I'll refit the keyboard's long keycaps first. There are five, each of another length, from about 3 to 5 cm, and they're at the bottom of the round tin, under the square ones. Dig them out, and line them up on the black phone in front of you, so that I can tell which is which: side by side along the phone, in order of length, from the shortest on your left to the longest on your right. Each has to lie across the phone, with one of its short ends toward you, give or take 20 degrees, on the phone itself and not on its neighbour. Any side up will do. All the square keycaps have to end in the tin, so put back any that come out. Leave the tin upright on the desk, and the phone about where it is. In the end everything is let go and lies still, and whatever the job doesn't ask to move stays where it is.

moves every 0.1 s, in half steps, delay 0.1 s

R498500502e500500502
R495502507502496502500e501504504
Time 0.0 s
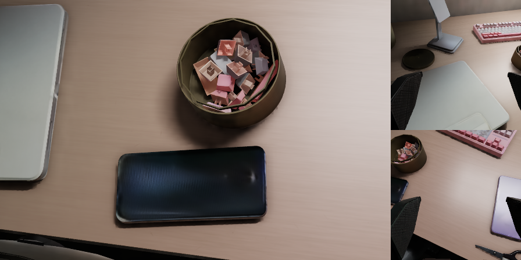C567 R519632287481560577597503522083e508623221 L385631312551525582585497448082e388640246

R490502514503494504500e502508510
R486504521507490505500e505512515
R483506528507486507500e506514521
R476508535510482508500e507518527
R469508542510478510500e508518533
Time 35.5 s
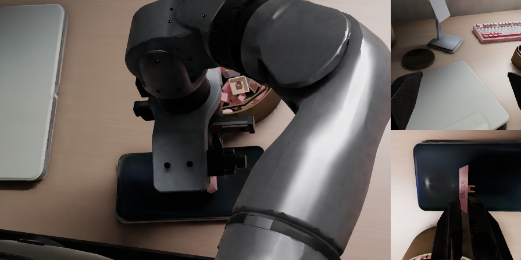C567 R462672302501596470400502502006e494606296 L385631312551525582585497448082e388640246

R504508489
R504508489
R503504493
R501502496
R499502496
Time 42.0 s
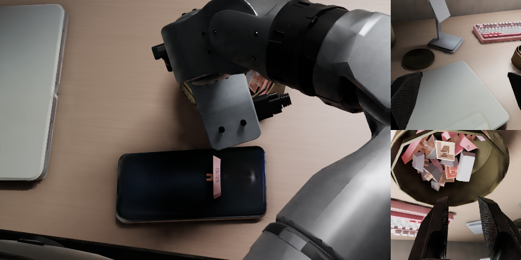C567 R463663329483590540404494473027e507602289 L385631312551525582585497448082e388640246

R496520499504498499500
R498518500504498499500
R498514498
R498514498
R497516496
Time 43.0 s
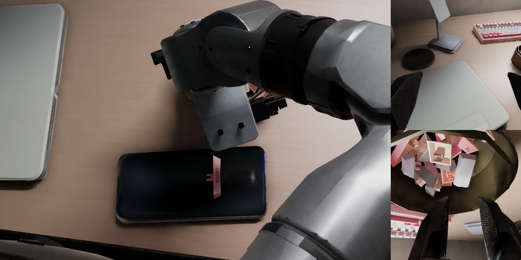C567 R462666331483589542404495473027e506605290 L385631312551525582585497448082e388640246

R498516498
R498518498
R500516498
R499512496
R499510494
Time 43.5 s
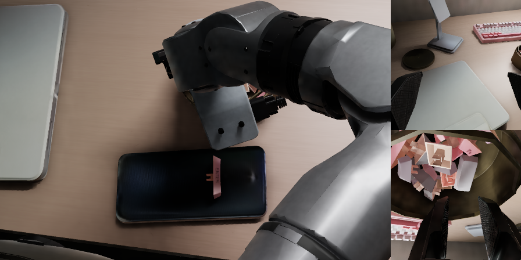C567 R462668332483589542404495473027e505606291 L385631312551525582585497448082e388640246

R499508492
R499508494
R499508492
R499506494
R499504496
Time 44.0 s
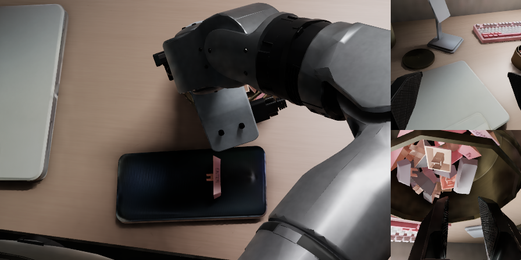C567 R462669331483589542404495472027e504607291 L385631312551525582585497448082e388640246

hold
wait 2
R498504502
R497508505498498500500
R498514511
R502518510
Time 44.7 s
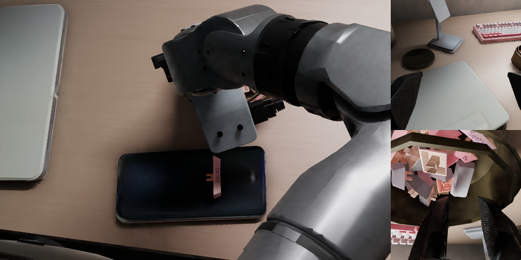C567 R461671331482590541404494471027e504608291 L385631312551525582585497448082e388640246

R502518510
R501516508
R503508508
R503504506
hold
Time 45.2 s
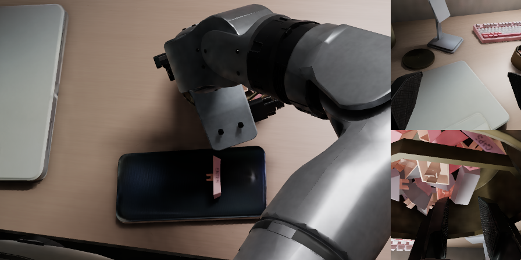C567 R461673333482590540404494471027e502609292 L385631312551525582585497448082e388640246

hold
R502500502500502500483
R502500502500502500483
R502500502500502500492
R502500500500500500494
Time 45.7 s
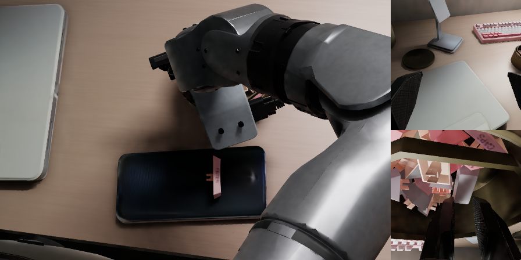C567 R461673333483590541404494471016e502609292 L385631312551525582585497448082e388640246

R502500500500500500494
R502500500500500500494
R502490500500500500504
R504482497
R504472497
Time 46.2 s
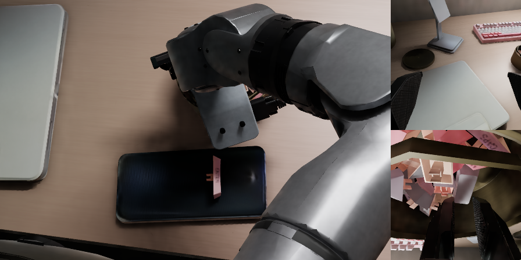C567 R462673333483590541404495472016e502608292 L385631312551525582585497448082e388640246

R501466496
R499468496
R499468496491500497500
R499466496483502495500
R501472496483504495500
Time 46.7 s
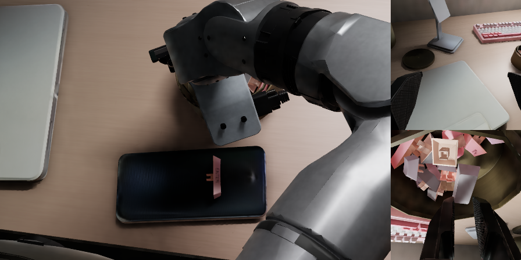C567 R463666332485591537404496472016e503604292 L385631312551525582585497448082e388640246

R503474491474506492500
R503472491468506490500
R506468491461508489500
R516472485459510485500
R517472483459510485500
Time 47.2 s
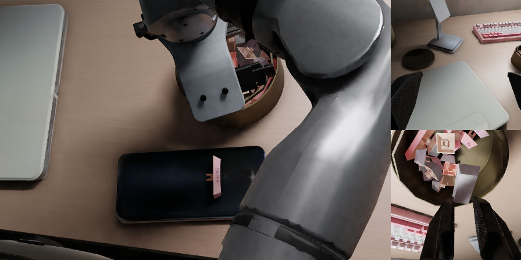C567 R463661330494599516403498477016e496598296 L385631312551525582585497448082e388640246

R519472482459510485500
R516480489474508491500
R514486497489506496500
R510492500
R505494503
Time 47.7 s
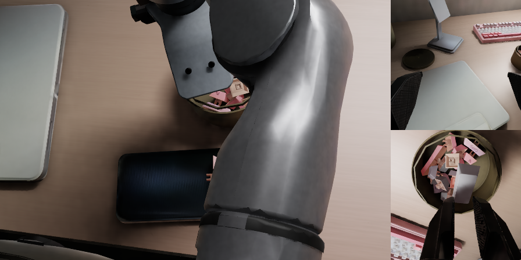C567 R465658328501600499402501481016e487596299 L385631312551525582585497448082e388640246

R503494504
R503496504
hold
hold
hold
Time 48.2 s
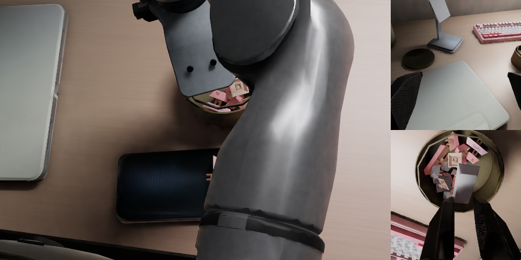C567 R466657328502600499402501482016e489596298 L385631312551525582585497448082e388640246

R494500489
R490502477502500500500
R485504472504500501500
R482504469506500501500
R480506467
R477506465504502501500
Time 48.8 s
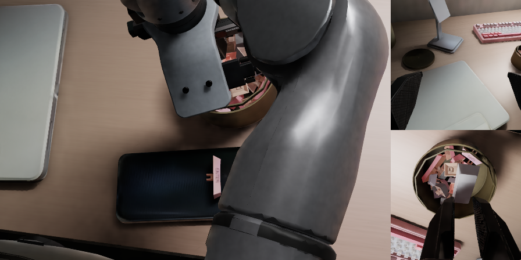C567 R464657323503600502402503481016e493594297 L385631312551525582585497448082e388640246

R478506467
R478504469505502503500
R478504469505502503500
R480504467505502503500
R480504467505502503500
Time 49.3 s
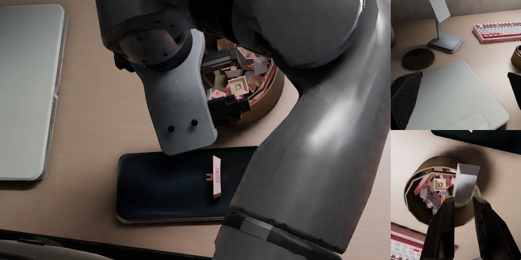C567 R461658316503600505402504483016e497594296 L385631312551525582585497448082e388640246

R481502473505502503500
R481504473507502503500
R481506473507502503500
R480506471507502503500
R481506473507502503500
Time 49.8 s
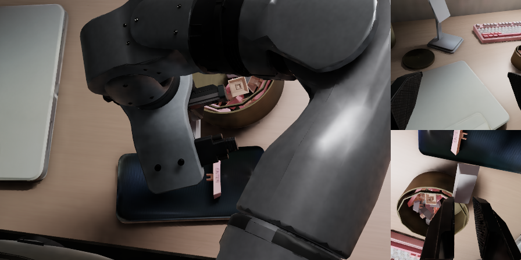C567 R458659310502600508401504484016e498595295 L385631312551525582585497448082e388640246

R483506475507500503500
R484512479507500503500
R484518481
R487522482504500501500
R489522484504502501500
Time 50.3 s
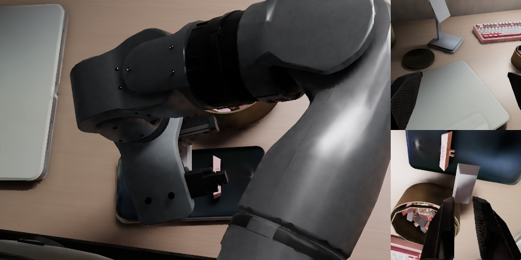C567 R456662305502599511401504485016e497598296 L385631312551525582585497448082e388640246

R491520485506502501500
R492520489
R493518493
R493518495
R493516495
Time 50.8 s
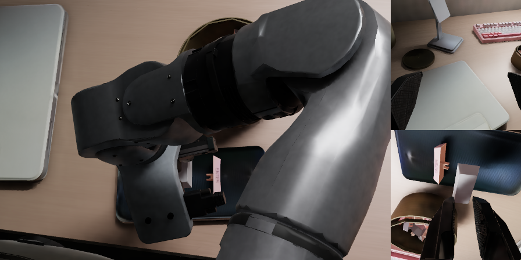C567 R455666303503599514401505486016e496601296 L385631312551525582585497448082e388640246

R493516495
R493514495
R493514495
R493512497
R493512497
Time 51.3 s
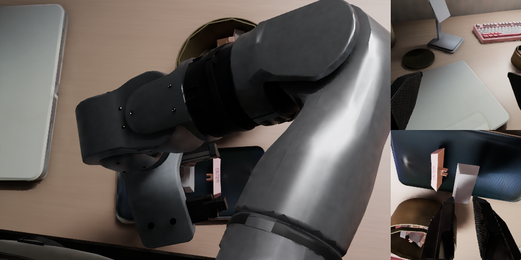C567 R455669303503599514401505487016e496603296 L385631312551525582585497448082e388640246

R495512497
R493512495
R493512495
R493514497
R493512497
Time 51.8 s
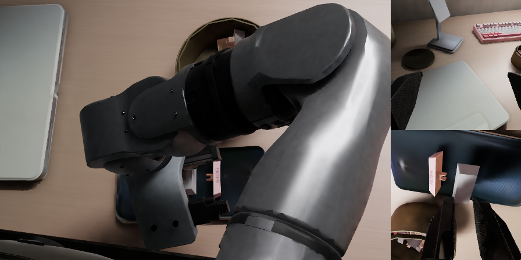C567 R455671303503599514401505487016e495605296 L385631312551525582585497448082e388640246

R493510497
R493510495
R493512495
R493508495
R493506497
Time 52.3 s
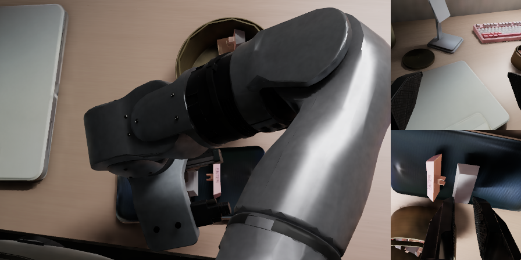C567 R455673303503599514401505487016e495606296 L385631312551525582585497448082e388640246

R493504495
R495502495
R493502495
R493502495
R493502497
